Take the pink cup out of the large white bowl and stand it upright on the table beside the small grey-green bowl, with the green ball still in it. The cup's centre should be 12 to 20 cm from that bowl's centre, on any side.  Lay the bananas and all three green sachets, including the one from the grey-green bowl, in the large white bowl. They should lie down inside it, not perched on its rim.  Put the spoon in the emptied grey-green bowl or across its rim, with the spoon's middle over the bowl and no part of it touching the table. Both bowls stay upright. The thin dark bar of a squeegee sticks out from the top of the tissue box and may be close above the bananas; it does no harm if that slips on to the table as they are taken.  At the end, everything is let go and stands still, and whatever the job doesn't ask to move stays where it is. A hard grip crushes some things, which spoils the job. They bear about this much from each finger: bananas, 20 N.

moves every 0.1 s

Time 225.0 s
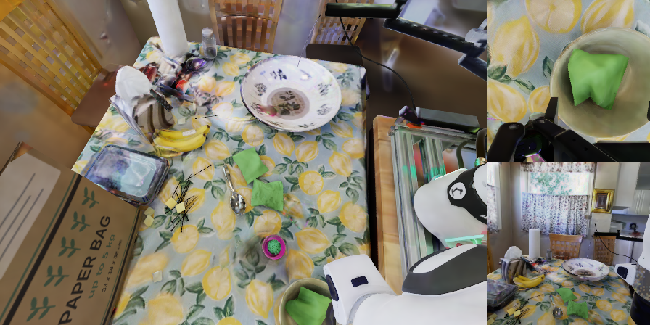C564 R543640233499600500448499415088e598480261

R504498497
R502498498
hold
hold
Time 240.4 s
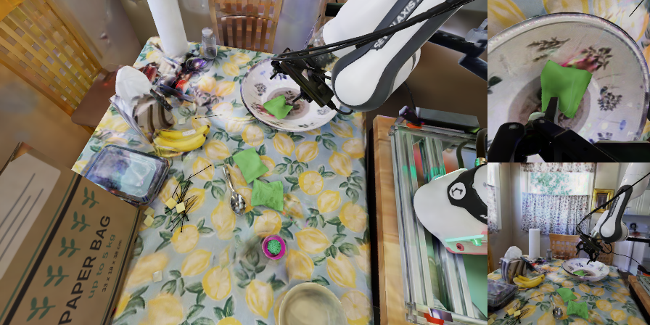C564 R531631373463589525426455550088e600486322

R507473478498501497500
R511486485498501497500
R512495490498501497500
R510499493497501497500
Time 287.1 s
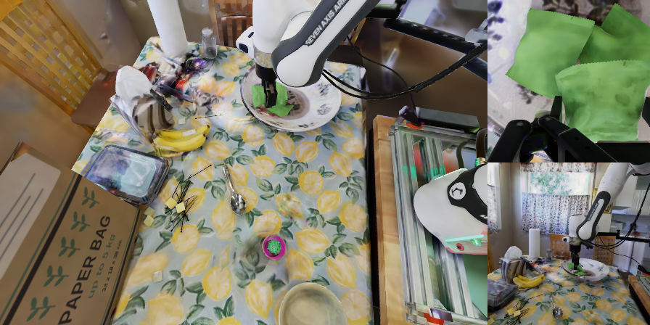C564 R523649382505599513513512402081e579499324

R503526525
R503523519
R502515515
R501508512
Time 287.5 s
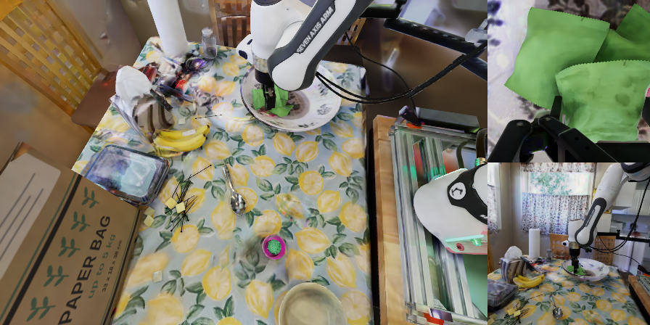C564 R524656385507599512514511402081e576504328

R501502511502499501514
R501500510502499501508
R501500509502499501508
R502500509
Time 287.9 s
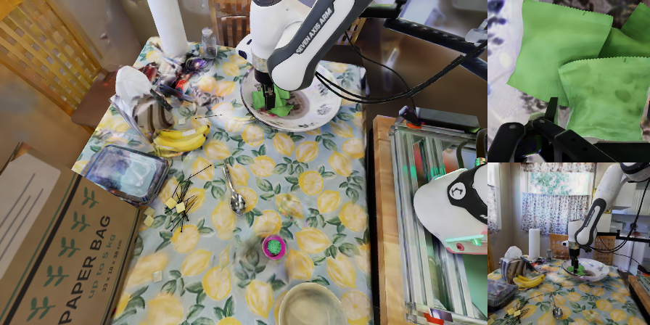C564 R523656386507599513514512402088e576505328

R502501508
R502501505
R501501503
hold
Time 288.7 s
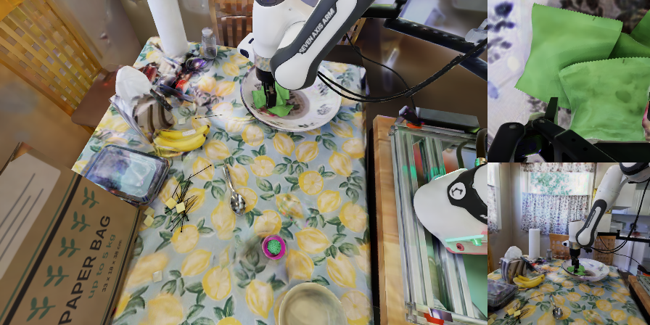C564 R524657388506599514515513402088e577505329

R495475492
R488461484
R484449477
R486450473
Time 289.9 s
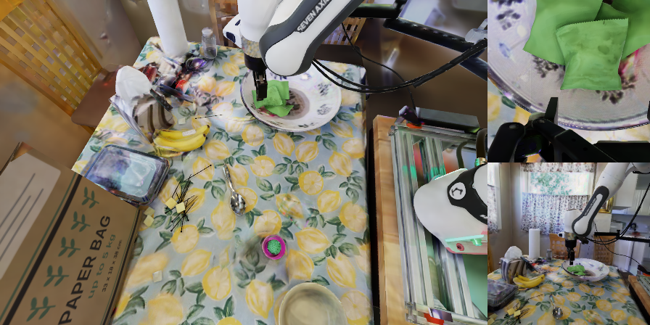C564 R516641383506599515514515402088e580497322

R505494492
R502495494
R501498497
hold
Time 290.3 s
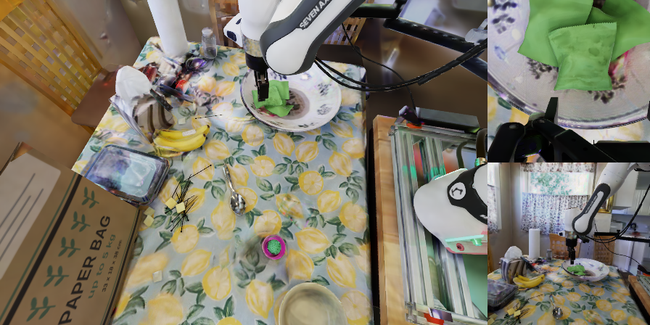C564 R516639380507599515513514402088e581495320

R500502502
R500502503
R499502503
R499502503
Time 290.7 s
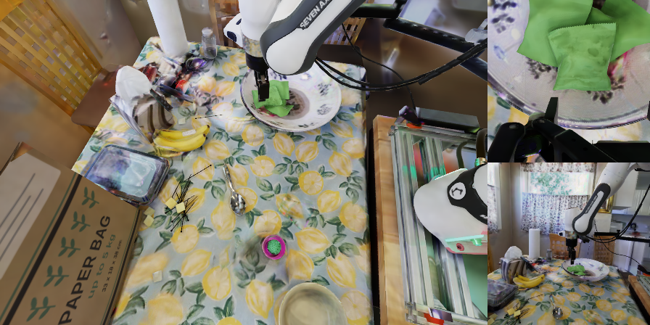C564 R517639380507599514514513402088e581495320

R499502503
R499502503
R499502503
R499502502
R499502502
R498502502
R498502501
R485502494499500503500e495504501
R452503475496501509500e487508498
R411503448493503518500e476515493
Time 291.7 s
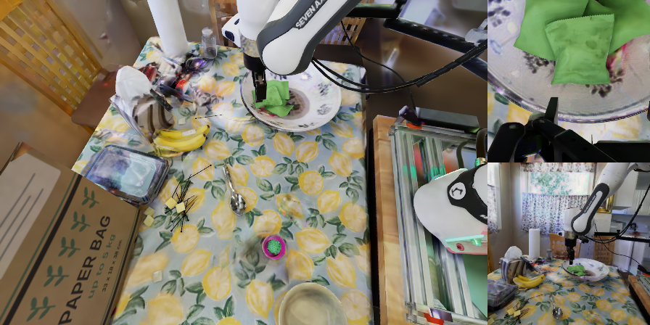C564 R511639378502599512512512401088e579496320

R377502422490505526500e467521488
R403502437492504520500e472518491
R406501433491505520500e471520489
R416499441491507519500e474520491
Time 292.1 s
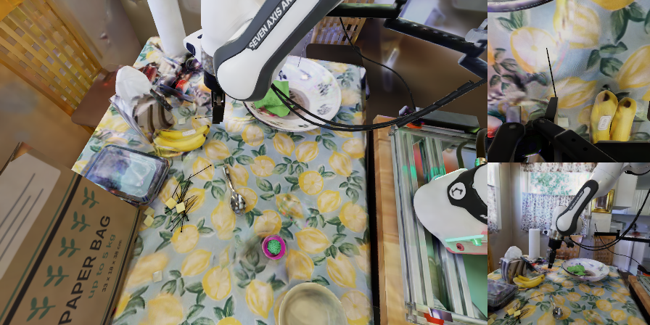C564 R480639356481598503505504400088e571500316

R430498452492506517500e479518493
R455499470495504511500e485513496
R476500488498502506500
R489500500500501503500
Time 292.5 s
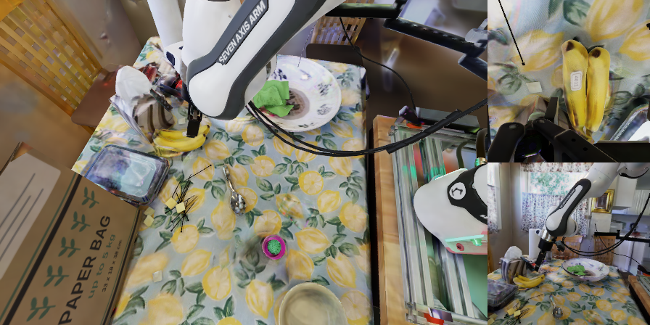C564 R467639346471596499501499400088e567503314

R493499503
R495499503
R495499502
R496500502
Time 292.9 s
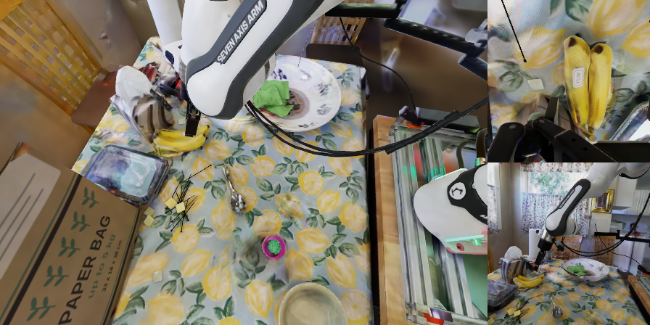C564 R466638347470595499501500400088e567504314

R498500501
hold
hold
hold
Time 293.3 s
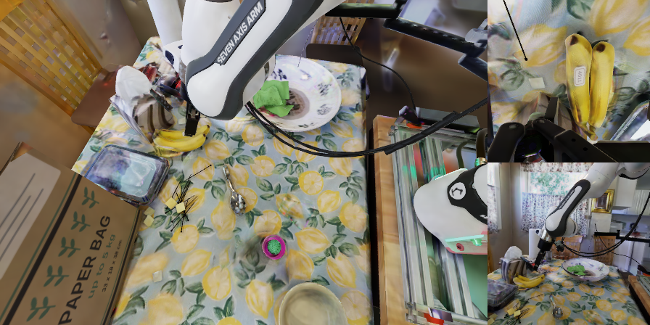C564 R465639347469595500501500400088e566505315

hold
R494512500
R489525500500498500500
R484538500
R481547500500497500500
R479547500
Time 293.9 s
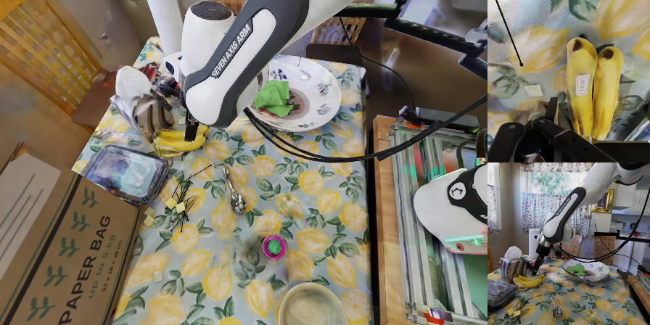C564 R463648348470595499502499400088e562511317

R479545499
R479541498
R481533498
R484527499
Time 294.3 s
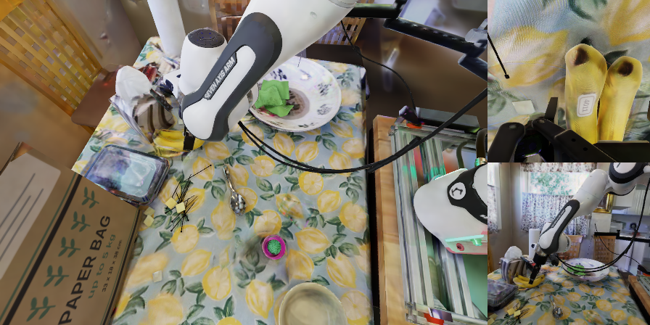C564 R459660347470595498503498400088e557522319

R486522500
R488520500
R490514501
R493509500
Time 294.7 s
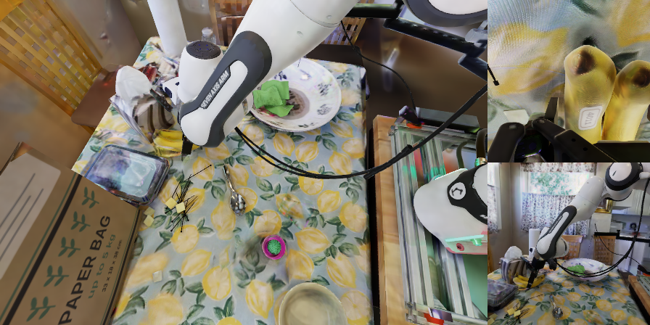C564 R456665347469595497503498400088e555527320

R495504501
R496501500
R497500500
hold
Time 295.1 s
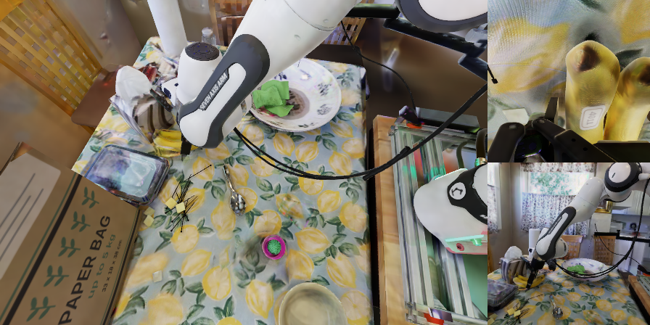C564 R455666347469595497503498400088e554528320

hold
hold
R501501501501501500483
R501500501500501500483
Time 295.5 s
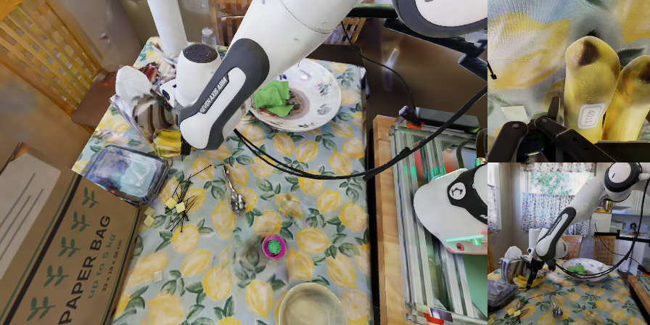C564 R455666347469595499505500400080e554528319

R501500501500501500486
hold
hold
hold
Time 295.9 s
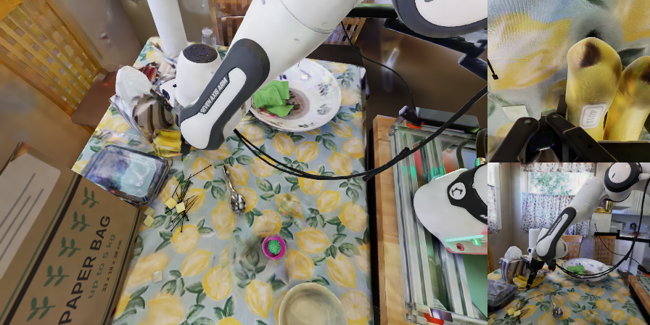C564 R455666347469595499504500400071e554528319

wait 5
R509491499
R517482498
R533469495
R547456491
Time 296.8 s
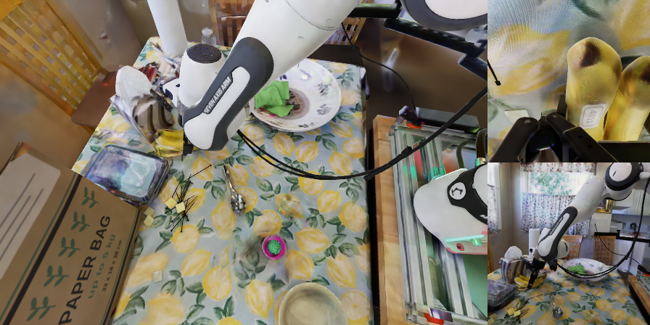C564 R458665348469595500503501400071e555525319

R552438490
R541443489
R541435488
R541431488
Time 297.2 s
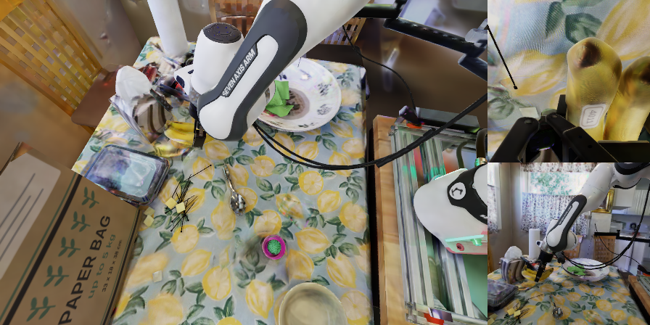C564 R468653346470595500502501400071e563512318

R543425489
R535439490
R533445491
R532451490498497499500
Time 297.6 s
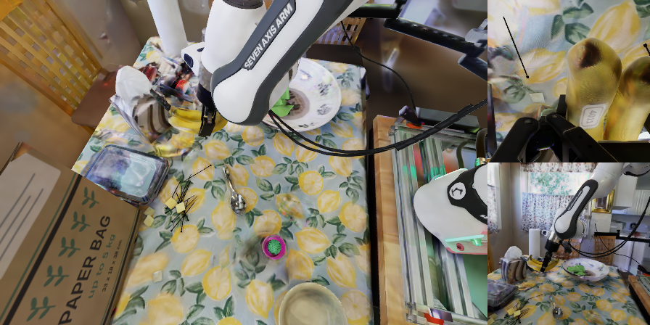C564 R475638346468595501502502400071e572499315

R525464490498497498500
R519473491498497499500
R513481492498498499500
R510486491498498499500
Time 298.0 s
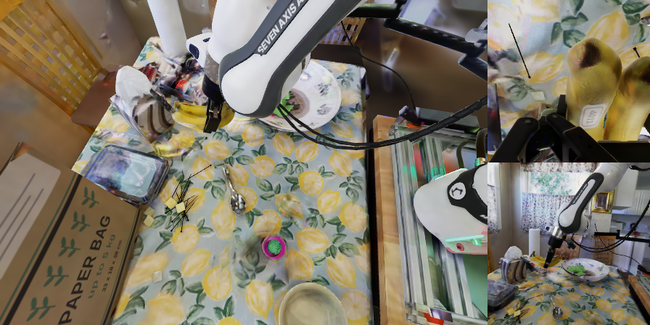C564 R479633345469595501502501400071e576495313

R508488492498498499500
R506487493498498499500
R505487495
R504489497
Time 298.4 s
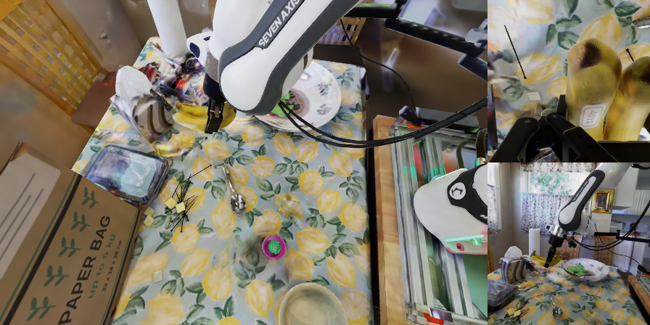C564 R480631343469595499503500400071e578493313

R503493499
R502498500
hold
R499504500
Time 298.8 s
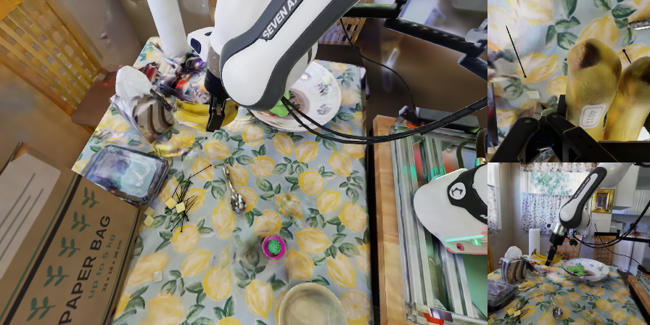C564 R481629343470595498504500400071e579492312

R498503500
R497503501
R497502501
R497502501
R497502501
R497502501
R497502501
R497502501
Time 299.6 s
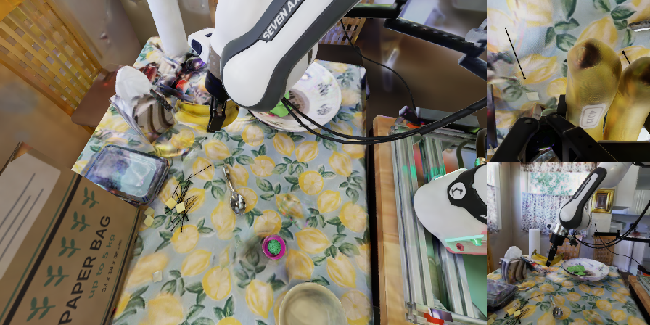C564 R482630343470595498504499400071e579492312

R496501501
R496500502
R497500501
R498500501
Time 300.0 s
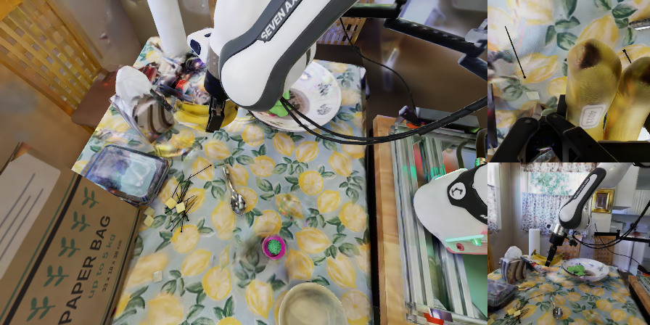C564 R481630343470595498504499400071e579492312

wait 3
R501500501e500500500
R504502504501502500500e500500499
R509504508501505499500e500499499
R516507514501510498500e500499498
R524510520501514497500e501498497
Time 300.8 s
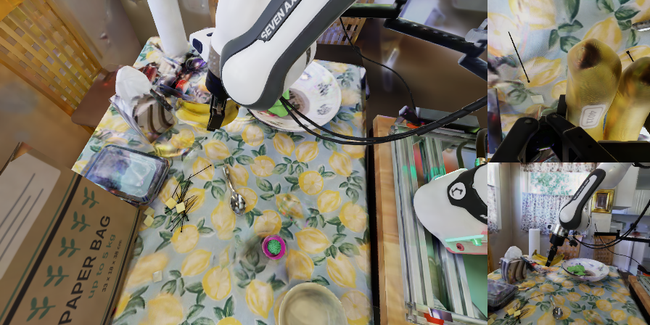C564 R482631346470596499499499400071e578492313

R531512524502518496500e501498496
R537513526503520495500e501497494
R541513527503523495500e502496493
R545512528504525495500e502495492
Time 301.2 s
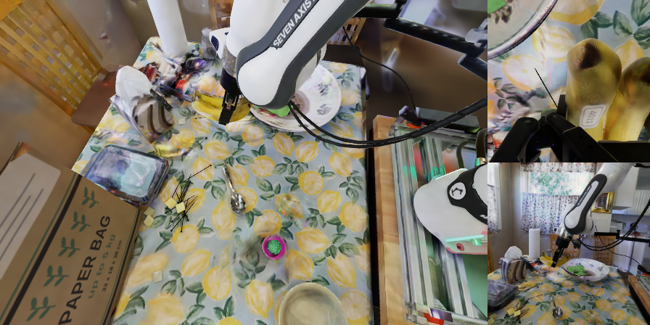C564 R492635354476597505479500402071e578493313

R549510529504528496500e504494491
R553508530504529496500e505492490
R556505529503531497500e506491489
R557501528503532498500e508490489
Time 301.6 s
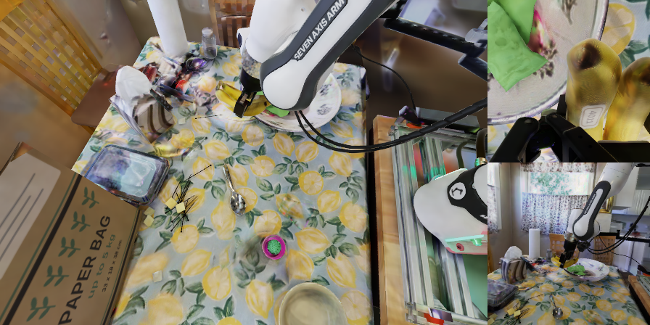C564 R507640364483598514451504413071e578493312

R558498525504533499500e510488488
R559495522504533500500e511487488
R559493519504533501500e513486487
R559492516503533502500e514486488
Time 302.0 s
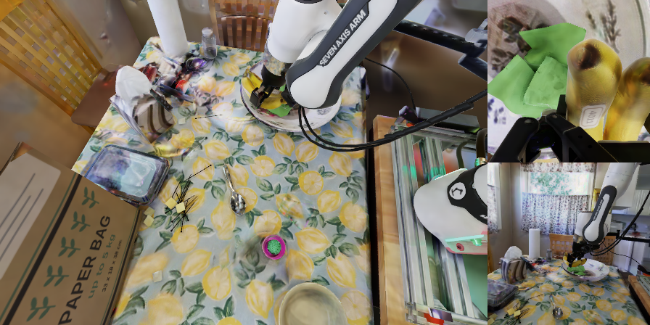C564 R523642374490597522425508434071e578492311

R557491512503533503500e514486488
R555490509502532504500e515486488
R552489506502530505500e515486489
R548489502502529505500e515486489
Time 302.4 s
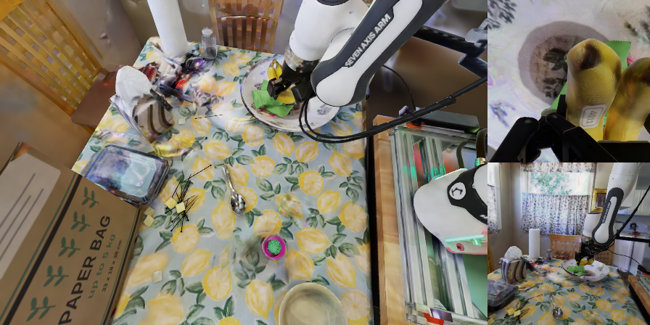C564 R538641379496596528408507461071e580490309

R545489499501527505500e515487490
R541489497501525506500e515487491
R536490495501522506500e515488491
R531490493501519505500e515488492
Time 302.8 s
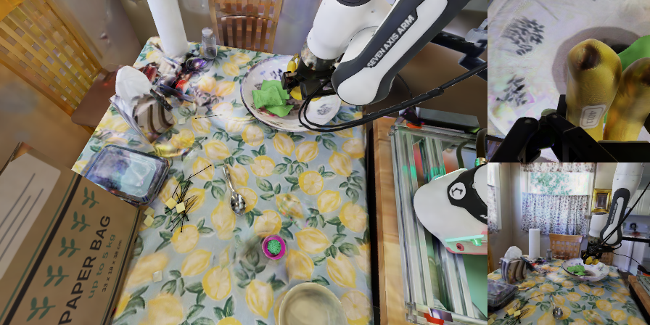C564 R549640382499595531401504485071e581489308

R526491492500516505500e514489493
R520492491500513504500e513490494
R514492491499509504500e512491494
R509493491499506503500e511492495
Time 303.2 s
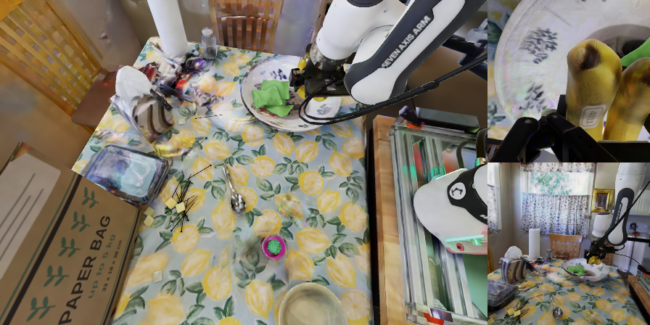C564 R554640382501595532400502496071e582488307

R506493491499504502500
R505493491499502502500
R505494491499502502500
R505494491499502502500
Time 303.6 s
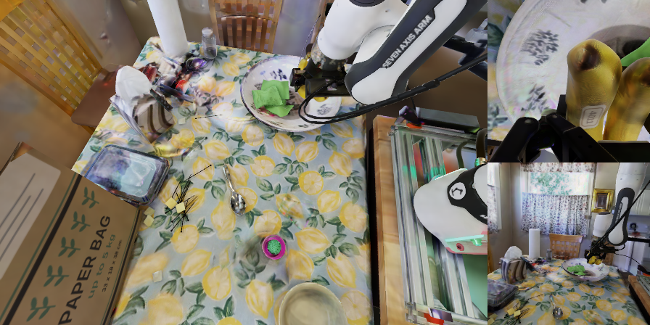C564 R555640381501595531400502497071e583487307

R504494492
R502495494
R501497497
hold
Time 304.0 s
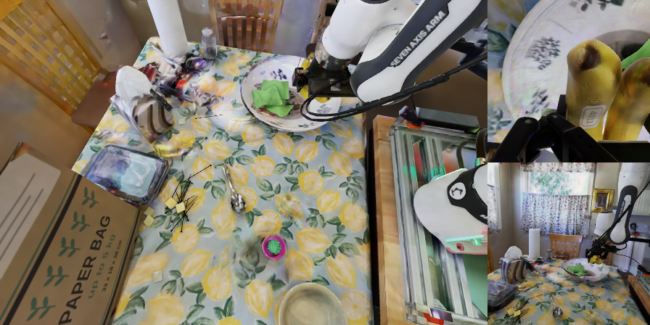C564 R556638379499595531400500499071e585486306

hold
R500501502
R500502502
R500502502
R500502502
R500502502
R500502502
R500502502
R500502502
R499514506
R499526510
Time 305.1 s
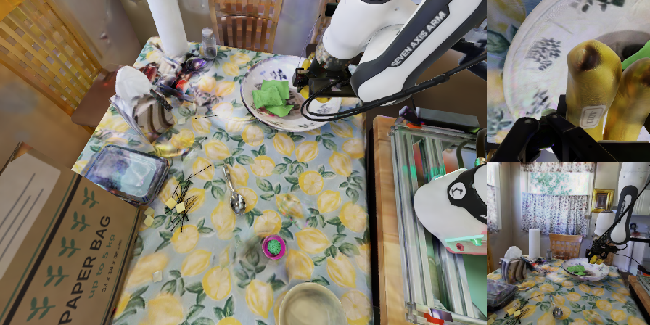C564 R556639379499595531400500499071e584487307

R498539514
R498548518
R498547518
R497545517
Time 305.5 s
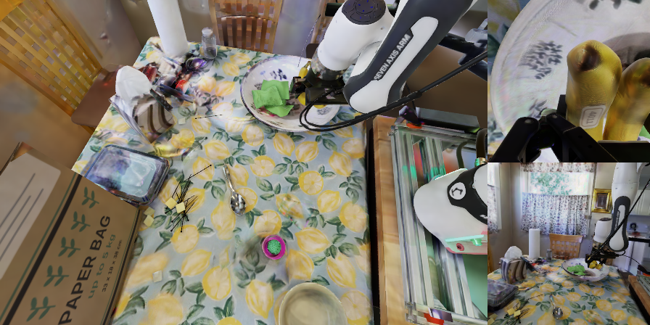C564 R557649382500595531400501498071e576495313

R495542516
R494535513
R494529511
R495519508
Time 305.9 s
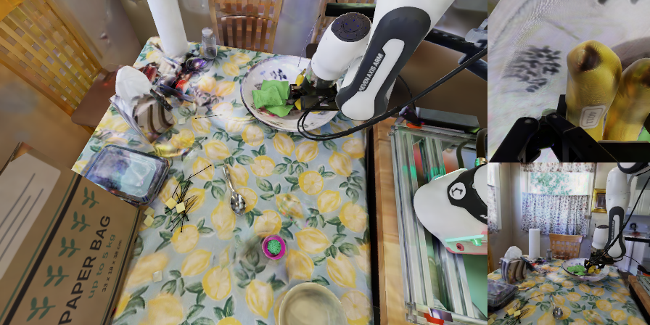C564 R557659385501595531400501497071e570503319

R496511505
R496505503
R496503501
R497503501499502502517
